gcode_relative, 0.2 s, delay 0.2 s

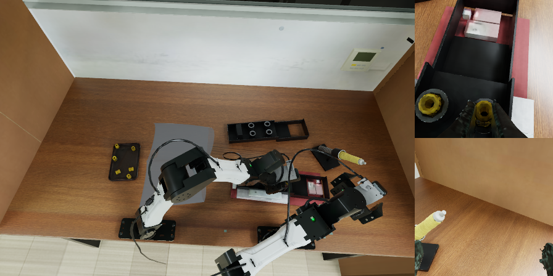R 114 -444 246, 48 -85 -21, -87 -50 1, 94. L 187 -255 78, 4 -76 -65, -99 -9 4, 15. Camera -145 38 925, 52 1 -85, 5 -100 2

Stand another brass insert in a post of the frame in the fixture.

T2 G91 G1 X-0.4 Y-1.6 Z0.7 A-0.2 B-0.2 C-0.1 S0.0
